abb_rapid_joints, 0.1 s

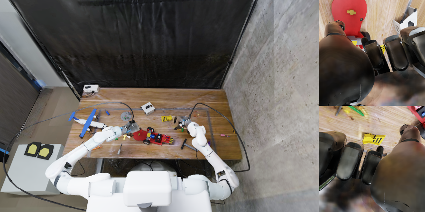R joints -55 -54 -6 -134 -26 -34 46, 496 -185 179, -4 34 -94, -98 16 10, 47, tips -32 -133 241, -29 -190 242, -7 -144 142, 13 -146 138, 32 -150 128. L joints 34 75 38 -130 40 -15 -28, 454 132 146, 17 9 -98, 74 -67 7, 41, tips -36 144 233, -37 196 234, -12 152 144, 5 158 133, 24 162 123. Camera -106 -29 1373, 55 -2 -83, -2 -100 2
T_ROB_R: MoveAbsJ [-54.9,-54.3,-6.5,-134.1,-26.1,-34.0,45.7], vmax, fine, tool0;
T_ROB_R: g_MoveTo 46.9;
T_ROB_R: Set_thumb [-31.7,-132.9,240.7];
T_ROB_R: Set_index [-29.3,-190.4,242.1];
T_ROB_R: Set_middle [-7.5,-144.1,141.9];
T_ROB_R: Set_ring [12.5,-146.0,137.6];
T_ROB_R: Set_little [32.2,-149.7,128.1];
T_ROB_L: MoveAbsJ [34.2,74.7,38.4,-130.0,40.4,-14.7,-28.4], vmax, fine, tool0;
T_ROB_L: g_MoveTo 41.5;
T_ROB_L: Set_thumb [-35.8,143.6,233.1];
T_ROB_L: Set_index [-36.7,195.8,234.2];
T_ROB_L: Set_middle [-12.2,152.4,143.9];
T_ROB_L: Set_ring [5.3,158.4,133.0];
T_ROB_L: Set_little [24.1,162.5,123.1];

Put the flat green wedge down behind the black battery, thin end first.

T_ROB_R: g_MoveTo 49.8;
T_ROB_R: Set_index [-29.3,-190.3,242.0];
T_ROB_R: Set_little [32.1,-149.7,128.0];
T_ROB_L: MoveAbsJ [37.6,77.4,33.7,-125.6,42.9,-23.8,-22.3], vmax, fine, tool0;
T_ROB_L: g_MoveTo 41.3;
T_ROB_L: Set_middle [-12.2,152.3,144.0];
